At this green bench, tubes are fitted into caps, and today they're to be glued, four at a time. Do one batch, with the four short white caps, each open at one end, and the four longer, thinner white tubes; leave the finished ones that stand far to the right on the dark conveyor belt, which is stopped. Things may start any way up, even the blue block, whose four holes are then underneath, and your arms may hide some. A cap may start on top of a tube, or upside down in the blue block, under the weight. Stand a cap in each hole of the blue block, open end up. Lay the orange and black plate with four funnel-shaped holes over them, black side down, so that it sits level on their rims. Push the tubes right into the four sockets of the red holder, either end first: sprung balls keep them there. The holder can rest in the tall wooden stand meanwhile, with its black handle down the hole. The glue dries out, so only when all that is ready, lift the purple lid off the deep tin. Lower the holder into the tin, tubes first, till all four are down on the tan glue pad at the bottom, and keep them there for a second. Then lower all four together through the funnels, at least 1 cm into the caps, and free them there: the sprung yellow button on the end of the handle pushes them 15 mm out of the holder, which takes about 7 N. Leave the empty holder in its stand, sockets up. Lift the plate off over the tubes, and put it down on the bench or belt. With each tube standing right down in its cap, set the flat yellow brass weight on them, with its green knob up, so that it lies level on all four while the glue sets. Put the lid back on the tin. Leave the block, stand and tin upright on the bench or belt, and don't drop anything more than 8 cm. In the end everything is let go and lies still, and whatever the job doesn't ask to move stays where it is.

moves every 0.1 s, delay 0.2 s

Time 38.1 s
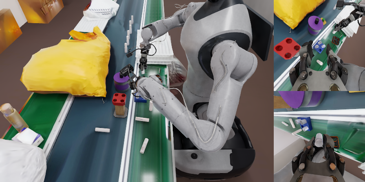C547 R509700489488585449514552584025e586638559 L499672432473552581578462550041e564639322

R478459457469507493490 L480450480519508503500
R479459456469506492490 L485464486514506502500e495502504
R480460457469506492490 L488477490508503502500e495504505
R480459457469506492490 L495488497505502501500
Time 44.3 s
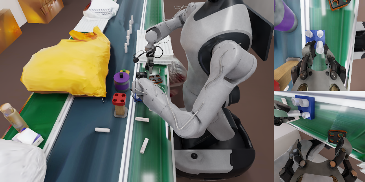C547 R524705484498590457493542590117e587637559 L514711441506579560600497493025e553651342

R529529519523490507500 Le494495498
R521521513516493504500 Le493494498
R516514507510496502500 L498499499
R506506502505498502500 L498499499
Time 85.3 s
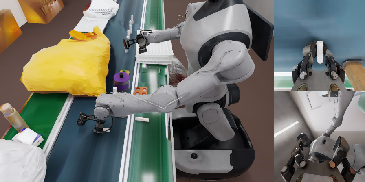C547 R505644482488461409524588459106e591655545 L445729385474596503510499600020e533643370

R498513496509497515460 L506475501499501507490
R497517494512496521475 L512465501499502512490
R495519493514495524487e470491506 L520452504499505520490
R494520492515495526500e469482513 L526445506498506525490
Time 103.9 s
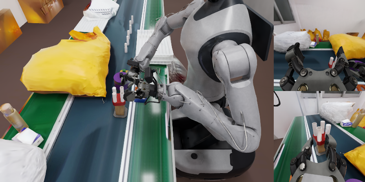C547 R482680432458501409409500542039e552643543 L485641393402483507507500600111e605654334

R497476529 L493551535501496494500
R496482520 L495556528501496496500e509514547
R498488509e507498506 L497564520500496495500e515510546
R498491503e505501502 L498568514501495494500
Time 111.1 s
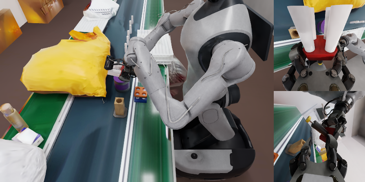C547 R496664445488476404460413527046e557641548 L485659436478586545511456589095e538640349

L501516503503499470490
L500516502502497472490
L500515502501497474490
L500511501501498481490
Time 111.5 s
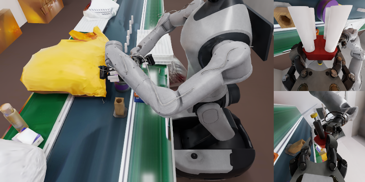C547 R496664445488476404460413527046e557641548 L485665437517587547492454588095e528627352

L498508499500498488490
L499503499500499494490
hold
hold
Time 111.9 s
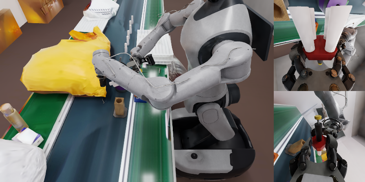C547 R496664445488476404460413527046e557641548 L485669438536579549478456587094e523620357

hold
hold
R500499496
R499498492
R499497484
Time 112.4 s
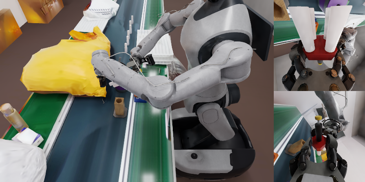C547 R496663445488476404460413527046e556641548 L485669438537579549478456587094e523620357

R499496478499500500500
R500494475
R501495476
R501496483
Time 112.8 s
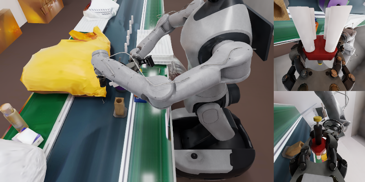C547 R494662439487475404460413528046e555642545 L485669438537579549478456587094e523620357

R501498489
R501500495500499500460
R502501498500499500460
R501501499500500500467
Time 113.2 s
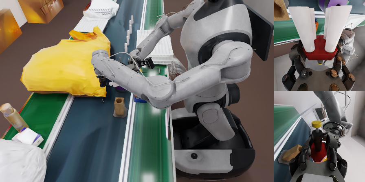C547 R494660433487475404460413528039e553644543 L485669438537579549478456587094e523620357

R500500500500500500473
R500500500500500500473
R500500500500500500473
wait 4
L500501500500500500514
L500500500500500500507
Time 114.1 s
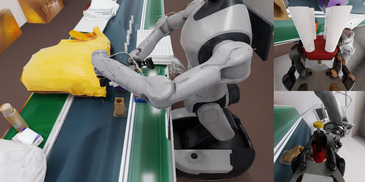C547 R494661432488475404460413528028e552644542 L485668438537579549478456587094e523620358

L500500500500500500505
hold
hold
hold
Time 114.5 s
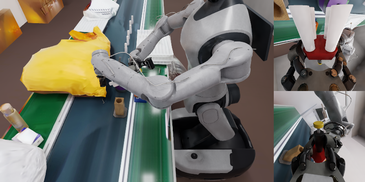C547 R494661432488475404460413528028e552644542 L485668438537579549478456587101e522619357

L498496498
L496492495
L492484490
L489479485
R497499507499501497490 L489481486
R494499515498503495490 L491487489
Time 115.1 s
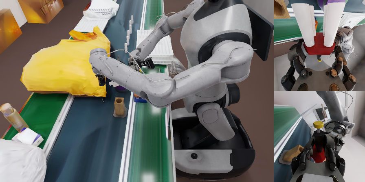C547 R494661432488475404460413528028e553644543 L484664436538578550478455587101e522615357

R487499533496507491490 L495494494
R482498546495509487490 L497498497
R477499556495511484490 L499503503499501504460e499489499
R476498560494511483490 L499507509498503508460e498487501
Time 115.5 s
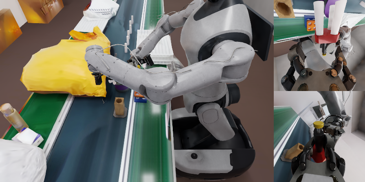C547 R491660441479472406453419535028e556642546 L481660433537579549478456587101e521608356

R476498563494512483490 L499515517495507515463
R476498563494512483490 L498521526494509520482
R477498563494511483490 L501525535494512524493
R477497563494511483490 L501528537493513526500
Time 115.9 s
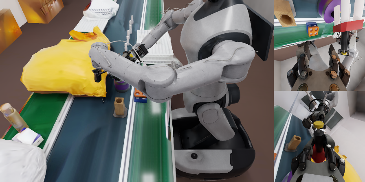C547 R481658464458471414441437551028e564637554 L480665438526586544490457590056e520606357

R476497563495512482490e521484515 L502530539492513526500
R476497563495512483490e520484513 L502529539493512525500
R477496563494512483490 L502530538493512526500
R476498563494512483490 L502531538492513526500
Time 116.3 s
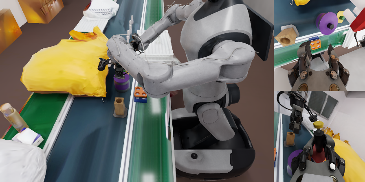C547 R471657489438477425437459566028e571630560 L478676453496594533520469593053e519608364

R476496564495512483490 L504529537493512523500
R476496564495512483490 L503526533493511522500
R477493560495511485490 L502520523495508516500
R479493554495510487490 L503514515497505509500
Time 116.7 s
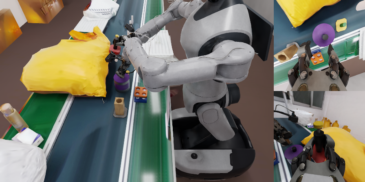C547 R461657514421489439441484579028e576623564 L478687468466590527543490590053e518612376

R485494539497508491490 L499507505498501504500
R490495528499505494490 L501503502
R495496513499502497490
R498496507
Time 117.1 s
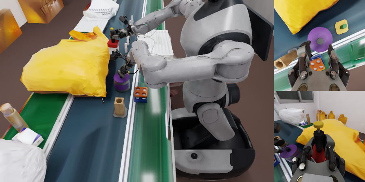C547 R454656532414500450450499586028e578619566 L479692473457586525549499587053e519615382

R499498502
R499498502
R500498502
R500498502
R499498502
R499498501
R499498501
R500498502
R500498502
R499498501
R499498501
R500498501 L499503501
R500498502 L497506502
R499498501 L495512504
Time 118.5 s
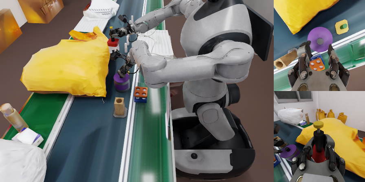C547 R454655534413502451451500587028e578618566 L479693473456586525549499587053e520615383

R499498502 L493515505
R499498502 L493516505
R499498502 L493516505
R499498502 L495512504
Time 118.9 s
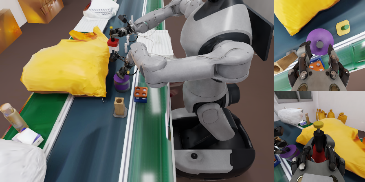C547 R454655534413502451451500587028e578618566 L476697474457587525549499587053e520618386

R500498502 L497508502
L498503501501501501460
L499501501501501501460
L500500500500500500460
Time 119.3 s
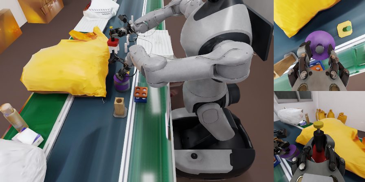C547 R454655534413502451451500587028e578618566 L475701476456586525549499587047e522620389

L500500500500500500474
L500500500500500500474
L500500500500500500474
hold
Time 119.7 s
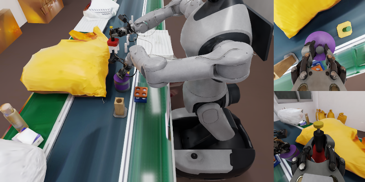C547 R454655535413501451451500587028e578618566 L474701476456586526549499587027e522620388

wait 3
R502502492 L500497500
R504503485 L500494500
R510506467 L500487496
R514509455 L499481493
R518511442 L498481478
R520513438 L498482465
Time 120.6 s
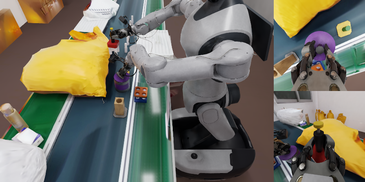C547 R455655527412501452452499588028e579618566 L475699475456586525550500587027e521619386

R521513434 L498488448
R521513433 L499491441
R521511434 L498493441
R521511434 L498494446e511498448
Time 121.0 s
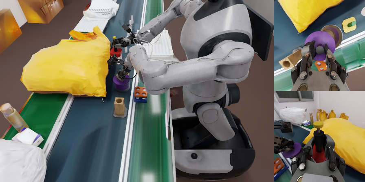C547 R462659504412501452452499588028e578621565 L475694459457586526550499587027e519614371

R518512442e494532486 L498494462e511501462
R516513449e495532485 L500497474
R510511468 L501497490
R507508479 L499498496
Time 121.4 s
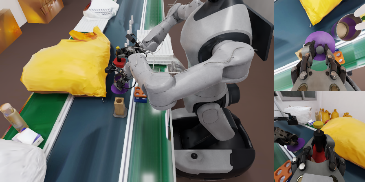C547 R469663480413501451451499587028e575630561 L474692440456586525549500587027e522613353

R503505491 L499498500
R502503496 L499498501
R501503498 L499498501
R501502499 L499498500
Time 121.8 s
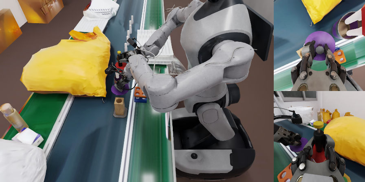C547 R470665474413501451451500587028e574636558 L475692438456586525549500587027e523613351

R501502499 L499498500
R501502499 L499498500
R501502498 L499498500
R501502499 L498498500
L499499501
L499499500
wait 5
R500502499
R500504499
R500509499500500501490
R500512499
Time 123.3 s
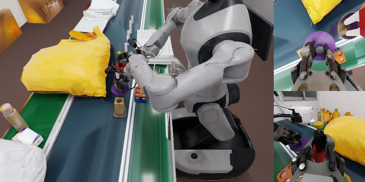C547 R471667473413501451451500587028e574636558 L475692438456586525549499587027e523613350

R500519499
R501522498
R501526499
R501529499
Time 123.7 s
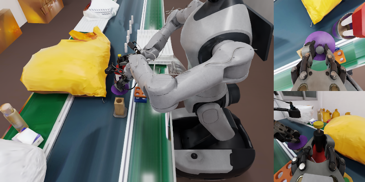C547 R471672473413500451451499587028e574639556 L475692438456586525549499587027e523613350

R500531499
R500532499
R500527499
R500524499
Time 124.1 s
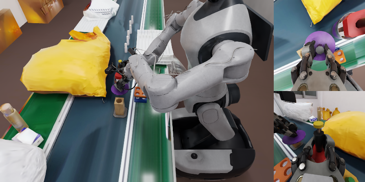C547 R471684473413500451451499587028e573644553 L475692438456586525549499587027e523613350

R500516499
R500511499
R500505499e503506496
R500504500e504505497
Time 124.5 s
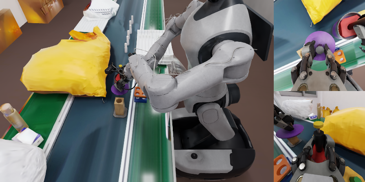C547 R471692473413500451451499587028e572648549 L475692438456586525549499587027e523613350

R500504501
R500504501
R501503500
R501503500
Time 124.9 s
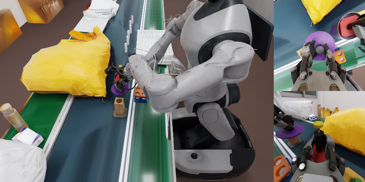C547 R470692473413499451451499587028e573649548 L475692438456586525549499587027e523613351

R501503500
R501503501
R501503501
R501503500
R501503500
R501503501
R501503501
R501503500
R501503500
R501503501
R501503501
R501503500
R501503500
R501503501
R501503501
R501503500
R501503500
R501503501
R501503501
R501503500
R501503500
R501500501 L500500509
R501497501 L500501517
R500488501 L501502537500501499490
R500479500 L502503549500502499490
R499468500 L503505553
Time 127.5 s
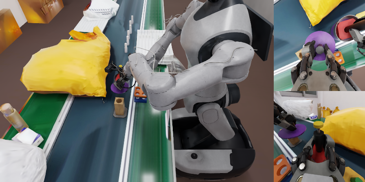C547 R471692473413501451451499587028e573649549 L474692443456586525549500587027e522613355

R498461501 L502508549
R498457501 L502509533
R499453498499499503490 L504508522500502499490e503512519
R501444489496497505490 L508508512e503511509
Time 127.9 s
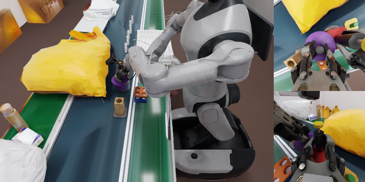C547 R471684475412505453453499588028e574644553 L473693461455586526550500587027e519616371

R500438486495496506490 L512509507500501497490
R499437483494496508490 L512511503499501497490
R498436482494496510471e501495503 L513514501499501497490
R497439480493495511471 L513516499498501496490
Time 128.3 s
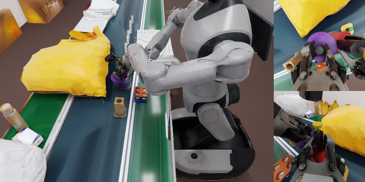C547 R472680479412513455455498589030e576638558 L471690466453584527550500586028e520617375

R497441479492495512471 L514517497498501496490
R498445479492495512490 L515519496497501495490
R498446479492495512490 L515519496497501495490
R498446479493495512490 L515519496497501495490
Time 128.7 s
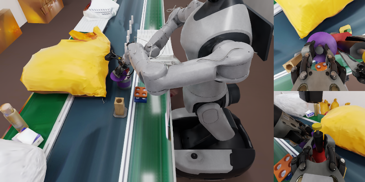C547 R472677479412515456455499589031e577636559 L470689467452583528550499586028e520617375

R498447479493495512490 L515519496497501495490
R497447479492495512490 L515519496497501495490
R497447479492495512490 L515519496497501495490
R497447479492496512490 L515519496497501495490
R497448479493496512490 L515519496498501495490
R497448479493495512490 L515519496498501495490
R498448479492495512490 L515520496497501495490
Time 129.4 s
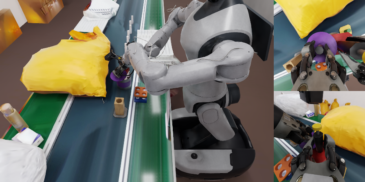C547 R472677479412515456455499589031e577636559 L470689467452583528551500586028e520617375

R498448479492495512490 L516520496497501495490
R497448479493495512490 L516520496497501495490
R497448480493495512490 L516520496497501495490
R498449480493495512490 L516520496497501495490
R498449479493495512490 L516520496497501495490
R497449479493495512490 L516520496497501495490
R497449480493495512490 L516520496497501496490
R498449480492495512490 L516520496497501496490
R497449480492496512490 L515520497498501495490
R497449480493496512490 L515520497498501495490
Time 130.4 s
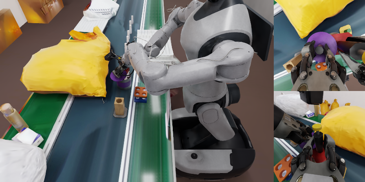C547 R472677479412515455455499589031e577636559 L470689467452583528550500586028e520617375

R500500500500500500490 L500500500500500500490
hold
R499497497 L502503499
R499495496499499502472 L503503500
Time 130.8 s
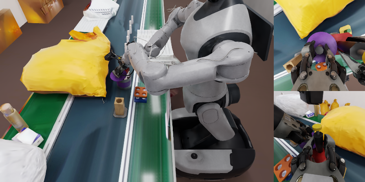C547 R472677479412515456455498589030e577636559 L470689467452583528551500586028e520617375

R499494496499499502472 L503503500
R499494497499500502472 L503503501
R499494497 L503503501
R499494497 L504503501
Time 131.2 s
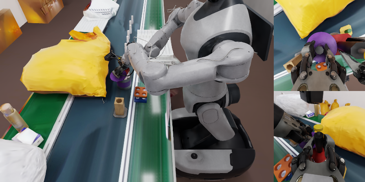C547 R472677479412514455455498589028e577636559 L469689466452583528550500586028e520617375

R499494497 L504503501
R499494497 L504503501
R499494497 L503502499
R499495498 L503501497
R500495498 L501499492
R499496499 L500497487
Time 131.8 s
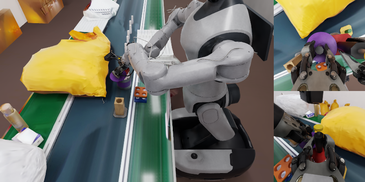C547 R472677479411514456455498589028e577637558 L469689466452583528550500586028e520617374

R499497500 L497495479
R498498502 L494493473
R500499503499500501490 L493492472
R501499504499500502490 L494492474
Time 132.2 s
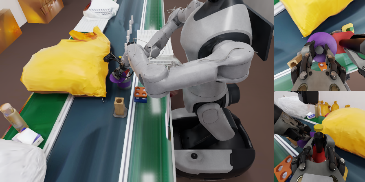C547 R472675477412512455454499589028e577637558 L469688460453584528551499586028e519616369

R502498506498501504490 L496494481
R504496506496501505490 L497495487
R504492506496501505490 L499497494
R503488506497501504490 L499498498e502504497
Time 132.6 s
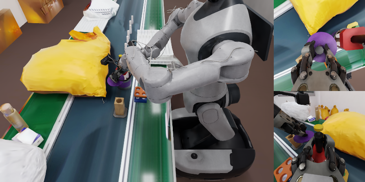C547 R472672478411504454454499589028e577637558 L467685451453584528551500586028e520613361

R502481505 Le501504499
R501475504
R500473503
R499474503
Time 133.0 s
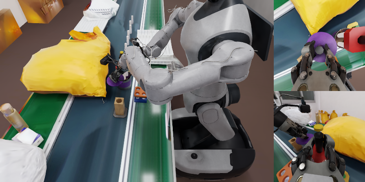C547 R474666478411498454454501589028e579635559 L466684450453584528551500586028e520614360

R499482503
R499488503
R499496504
R499500504
